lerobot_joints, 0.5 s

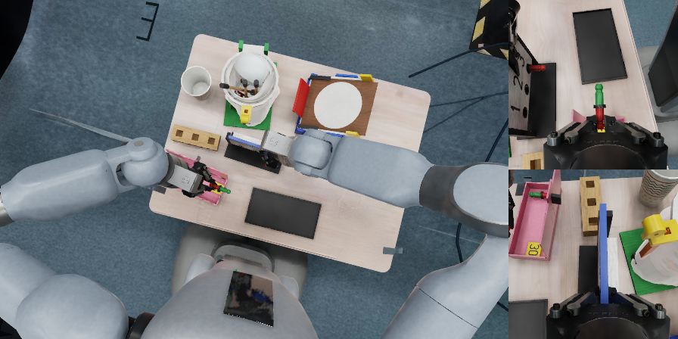R joints 36 73 -107 100 81 -21 -4, 378 43 120, 2 37 -93, 100 -6 0, 8. L joints 19 -17 47 -123 -13 29 46, 243 145 142, -6 -41 -91, -99 14 0, 11. Camera 273 36 1138, 4 1 -100, 26 -97 0
{"right_j1.pos": 36.0, "right_j2.pos": 72.8, "right_j3.pos": -106.7, "right_j4.pos": 99.6, "right_j5.pos": 80.8, "right_j6.pos": -21.3, "right_j7.pos": -3.7, "right_grip.pos": 8, "left_j1.pos": 18.7, "left_j2.pos": -17.2, "left_j3.pos": 47.3, "left_j4.pos": -123.3, "left_j5.pos": -12.8, "left_j6.pos": 28.9, "left_j7.pos": 46.4, "left_grip.pos": 11}

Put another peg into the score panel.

{"right_j1.pos": 35.9, "right_j2.pos": 73.1, "right_j3.pos": -106.8, "right_j4.pos": 99.9, "right_j5.pos": 80.7, "right_j6.pos": -21.5, "right_j7.pos": -3.7, "right_grip.pos": 0, "left_j1.pos": 10.8, "left_j2.pos": -19.9, "left_j3.pos": 56.6, "left_j4.pos": -124.2, "left_j5.pos": -39.8, "left_j6.pos": 41.8, "left_j7.pos": 24.7, "left_grip.pos": 0}
